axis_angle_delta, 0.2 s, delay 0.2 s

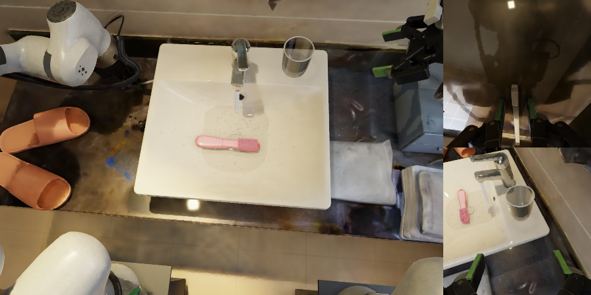R 547 -275 286, 21 74 -64, 96 -27 0, 91. L 600 345 15, 7 -20 -98, 94 35 0, 34. Camera 82 0 918, 34 7 -94, 9 -100 -4

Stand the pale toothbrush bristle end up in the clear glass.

right position: 0.0 0.0 0.0; gripper: 9.0
left position: -0.2 0.1 0.1; rotation: 0.21 0.03 -0.98 0.4; gripper: 0.0
